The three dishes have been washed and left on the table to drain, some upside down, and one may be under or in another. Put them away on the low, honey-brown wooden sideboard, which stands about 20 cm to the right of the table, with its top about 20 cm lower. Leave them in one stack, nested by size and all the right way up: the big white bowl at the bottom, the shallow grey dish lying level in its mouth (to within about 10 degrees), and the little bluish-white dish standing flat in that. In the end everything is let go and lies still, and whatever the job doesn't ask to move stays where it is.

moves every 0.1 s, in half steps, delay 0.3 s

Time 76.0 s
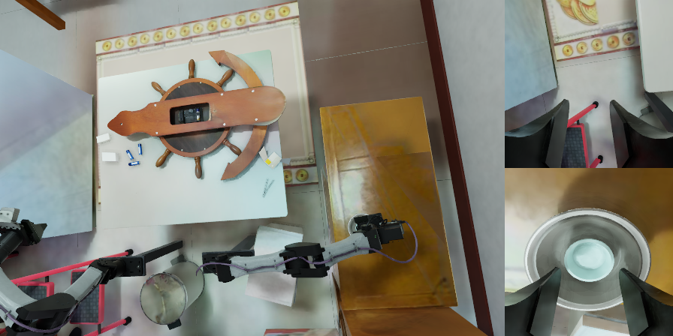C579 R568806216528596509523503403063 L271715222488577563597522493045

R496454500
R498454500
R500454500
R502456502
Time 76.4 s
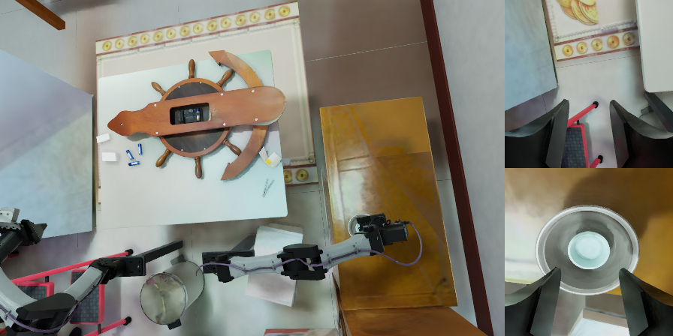C579 R569800216530595510523503403063 L271715222488577563597522493045

R506462502
R504478502
R500496500
R496508498
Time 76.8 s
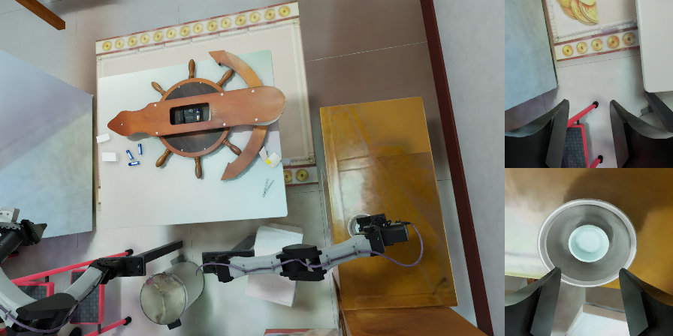C579 R569796216529595510523503403063 L271715222488577563597522493045

R494512500
R496510500
R498510500
R500508500
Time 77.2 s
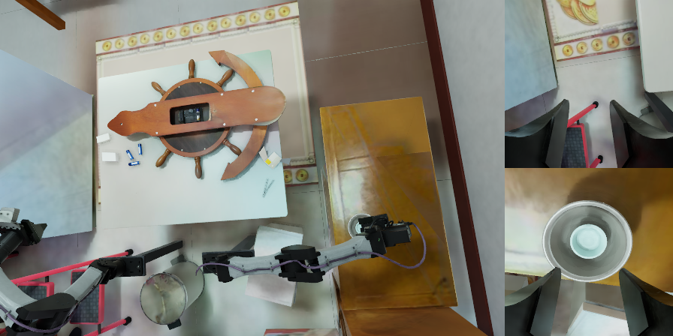C579 R570793216531595510523503403063 L271715222488577563597522493045

R502506500
R500506500
R500506500
R500506500
R500506500
R500506500
R500506500
R500506500
R500506500
R500506500
R500506500
R500504500
R500504500
R500504500
R500504500
R500504500
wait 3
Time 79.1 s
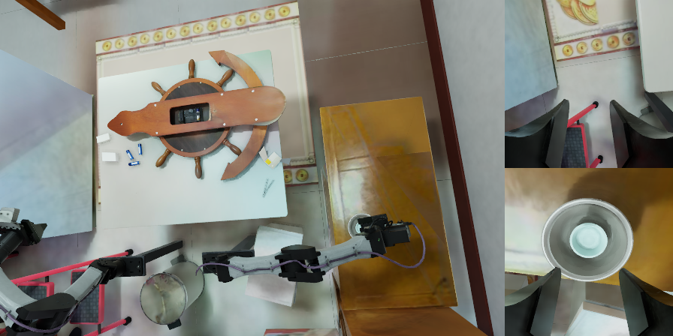C579 R569794216530595510523503403063 L271715222488577563597522493045

hold
hold
hold
hold
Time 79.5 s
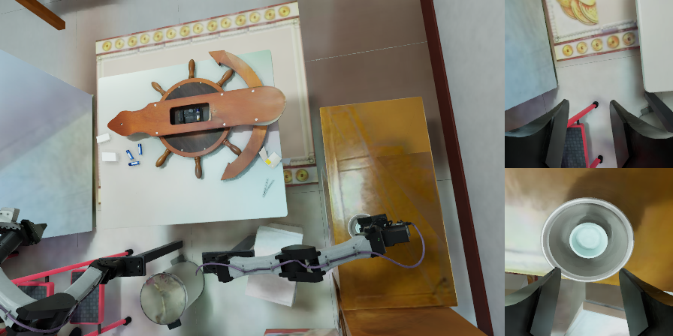C579 R569794216530595510523503403063 L271715222488577563597522493045

done
